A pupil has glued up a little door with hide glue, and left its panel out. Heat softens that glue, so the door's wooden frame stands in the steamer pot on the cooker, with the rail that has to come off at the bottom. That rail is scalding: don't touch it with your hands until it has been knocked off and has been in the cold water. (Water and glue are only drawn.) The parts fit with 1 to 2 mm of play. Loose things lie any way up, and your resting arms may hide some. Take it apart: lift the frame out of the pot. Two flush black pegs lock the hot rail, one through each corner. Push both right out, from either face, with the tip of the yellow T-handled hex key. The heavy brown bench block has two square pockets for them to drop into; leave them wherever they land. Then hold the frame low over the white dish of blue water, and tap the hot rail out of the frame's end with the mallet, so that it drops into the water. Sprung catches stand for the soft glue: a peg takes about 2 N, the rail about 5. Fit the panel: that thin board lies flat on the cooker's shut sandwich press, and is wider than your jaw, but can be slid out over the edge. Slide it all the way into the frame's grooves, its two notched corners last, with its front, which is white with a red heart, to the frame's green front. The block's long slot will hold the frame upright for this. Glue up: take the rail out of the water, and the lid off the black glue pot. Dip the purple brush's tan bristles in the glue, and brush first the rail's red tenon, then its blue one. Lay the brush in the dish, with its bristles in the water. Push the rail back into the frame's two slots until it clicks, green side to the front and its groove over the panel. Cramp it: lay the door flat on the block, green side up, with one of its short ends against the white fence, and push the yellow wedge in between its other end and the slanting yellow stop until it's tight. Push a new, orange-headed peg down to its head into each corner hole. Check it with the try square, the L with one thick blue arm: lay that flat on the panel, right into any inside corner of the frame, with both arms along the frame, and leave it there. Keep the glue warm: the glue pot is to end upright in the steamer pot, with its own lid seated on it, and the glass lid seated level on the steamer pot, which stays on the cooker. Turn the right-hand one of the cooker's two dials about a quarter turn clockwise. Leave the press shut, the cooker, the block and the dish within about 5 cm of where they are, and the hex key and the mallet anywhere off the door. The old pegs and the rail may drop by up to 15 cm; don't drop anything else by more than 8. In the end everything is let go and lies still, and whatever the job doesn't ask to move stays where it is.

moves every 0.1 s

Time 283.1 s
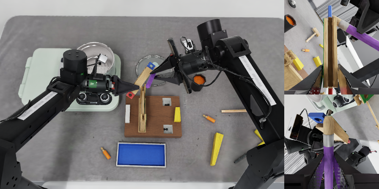C564 R510643335412546494541570441013 L501656330598518503517415449018

R497496501503498502490 L501500498
R497496501503498502490 L501500498
R497495500502499502490 L501500498
R498496500 L501500498
R498496500 L501500498
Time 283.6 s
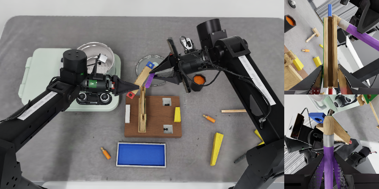C564 R510643336411546494540572443012 L501656330598518503517415449018

R499497500 L501501498
R499498499
hold
hold
hold
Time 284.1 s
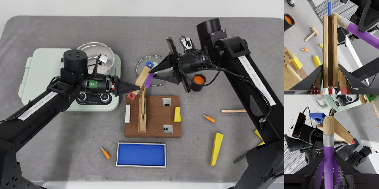C564 R509642335411545494540572444012 L502656330598518502516415450018

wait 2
L499501501
L499501502
L499501502
R506496490500501498490 L499501502
R511491480500503497490 L499501502
R516499472498505494490 L498502505
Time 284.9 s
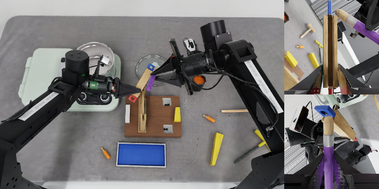C564 R511639330411545496539574446012 L503655327599516497512414450018

R519514470494508491490 L496503510501495502490
R518521475492509490490 L496503510501495502490
R518522476493510490490 L498502507501496501490
R519524474493510489490 L499501504
R520526472492511488490 L499500503
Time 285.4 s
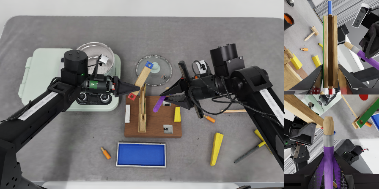C564 R518646317416555503541566437012 L502656329598517501516415449018

R515519482493508490490
R515520482493509490490
R517526476492510488490
R519529471491511487490
R518530472491513486490
